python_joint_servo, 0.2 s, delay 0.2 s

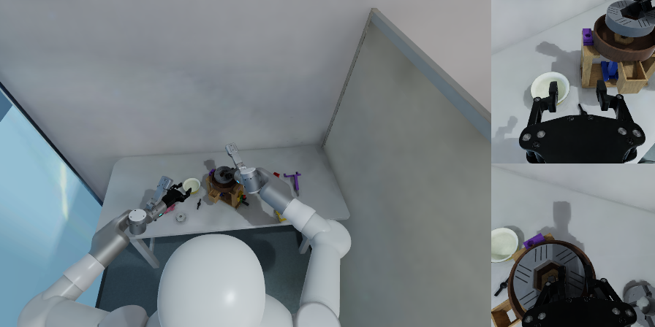R joints 81 21 -79 -70 97 41 -28, 663 -11 192, 68 34 -65, 44 -90 0, 24. L joints -50 64 62 -102 -71 15 0, 574 192 188, 80 -50 -34, -53 -85 -1, 45. Camera -57 -51 1142, 63 -3 -78, -3 -100 1
right.servo_j([1.409, 0.369, -1.387, -1.219, 1.685, 0.711, -0.493])
right.gripper.move(0.024)
left.servo_j([-0.876, 1.120, 1.080, -1.779, -1.238, 0.256, 0.007])
left.gripper.move(0.045)

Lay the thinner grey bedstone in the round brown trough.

right.servo_j([1.379, 0.369, -1.405, -1.214, 1.659, 0.678, -0.474])
right.gripper.move(0.000)
